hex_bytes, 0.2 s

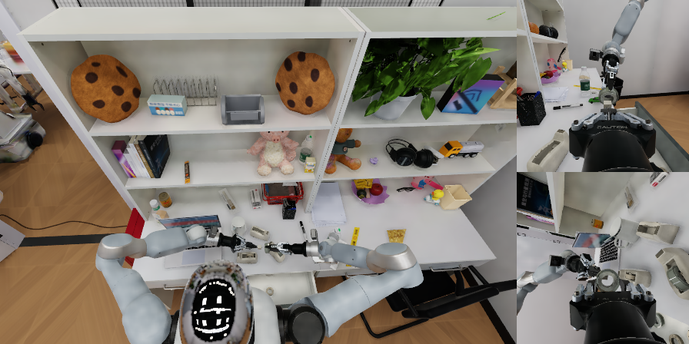R 67 1125 483, -93 32 16, 34 93 14, 49. L 5 1130 491, 96 26 -7, -8 0 -100, 4. Camera 1288, 1 75 66, 100 -2 0

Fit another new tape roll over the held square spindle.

80B7D584184C80F805EE4800800800800800800FFF
